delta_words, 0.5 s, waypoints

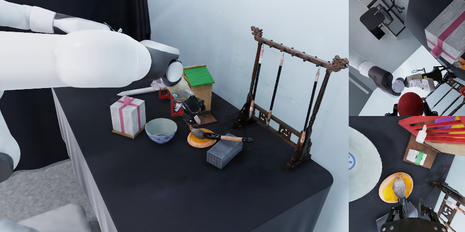R 84 529 811, 42 85 32, 63 -52 58, 33. L -157 363 938, 51 8 -86, 56 73 40, 56. Camera 621, 0 54 84, 100 0 0

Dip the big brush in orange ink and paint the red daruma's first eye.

R right 34 near 63 tipnear 3 ccw 15 open 1 L right 42 down 26 near 19 tipaway 22 cw 9 tipleft 2 close 9
